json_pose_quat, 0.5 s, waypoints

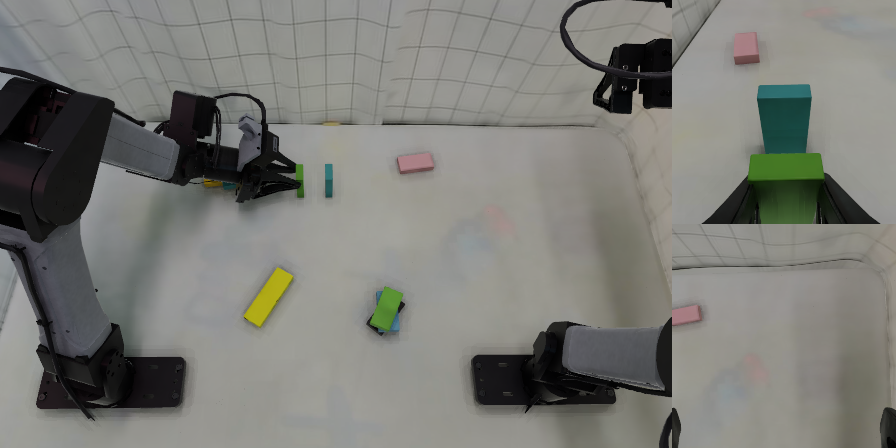R 271 -359 320, 46 -1 -89, -3 -100 -1, 98. L 328 62 53, 3 -94 -35, -100 -3 -1, 30. Camera -91 4 738, 43 -2 -90, -1 -100 2
{"right": {"position": [0.271, -0.359, 0.320], "rotation": [0.000, -0.971, 0.017, -0.238], "gripper": 0.098}, "left": {"position": [0.328, 0.062, 0.053], "rotation": [0.395, 0.588, -0.575, 0.409], "gripper": 0.030}}

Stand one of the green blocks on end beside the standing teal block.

{"right": {"position": [0.271, -0.359, 0.321], "rotation": [0.000, -0.971, 0.017, -0.239]}, "left": {"position": [0.322, 0.052, 0.059], "rotation": [0.408, 0.572, -0.583, 0.408], "gripper": 0.058}}
